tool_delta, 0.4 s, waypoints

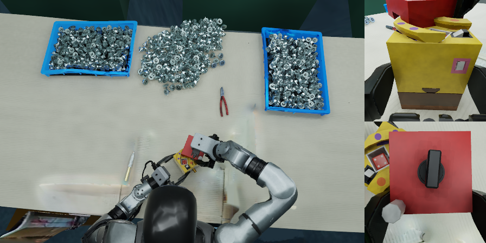R 75 1047 236, -46 86 20, 39 0 92, 72. L 6 1096 198, 80 8 59, 59 1 -81, 72. Camera 1158, 1 95 31, 100 -1 0

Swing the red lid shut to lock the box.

R509496504520501464459 L500500500500500500498
